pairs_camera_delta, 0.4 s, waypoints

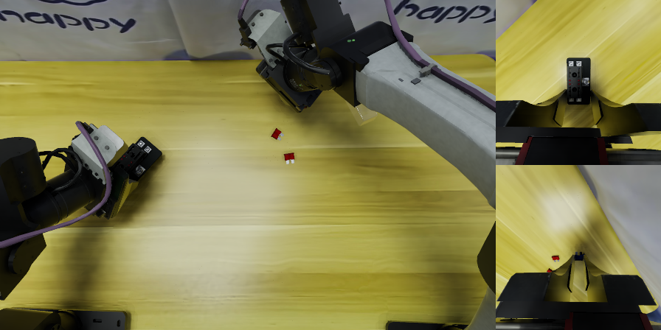R 72 -128 629, -36 -11 93, 61 -78 15, 18. L -220 16 609, 47 -42 78, 76 64 -12, 50. Camera 629, -1 -23 -97

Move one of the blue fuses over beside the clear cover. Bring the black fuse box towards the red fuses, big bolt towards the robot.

R: position x=+20 y=-2 z=-33 rotation rx=+4.5 ry=-0.5 rz=-21.7 grip=-14 | L: position x=+4 y=-24 z=-38 rotation rx=+9.0 ry=+0.9 rz=+0.6 grip=-15
